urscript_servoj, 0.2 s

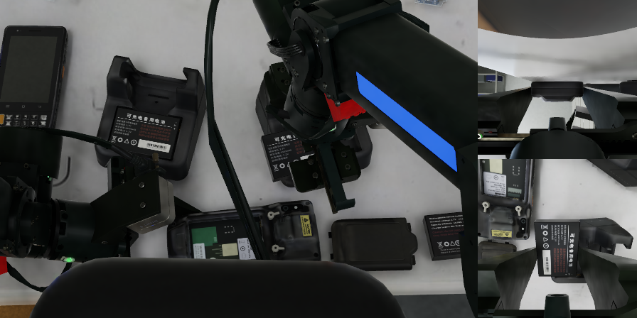R joints 25 134 103 -47 1 98, 451 -45 79, 19 7 -98, 94 27 20, 46. L joints -5 136 61 7 60 66, 375 62 15, 11 -89 -45, 99 12 1, 68. Camera -9 4 849, 50 1 -87, 2 -100 0
servoj([0.4288, 2.3345, 1.8033, -0.8287, 0.0162, 1.7101]) # right
rq_move(116) # right
servoj([-0.0809, 2.3736, 1.0629, 0.1228, 1.0526, 1.1441]) # left
rq_move(49) # left

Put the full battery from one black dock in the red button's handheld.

servoj([0.4829, 2.2901, 1.7417, -0.8133, 0.0011, 1.8262]) # right
rq_move(254) # right
rq_move(173) # left
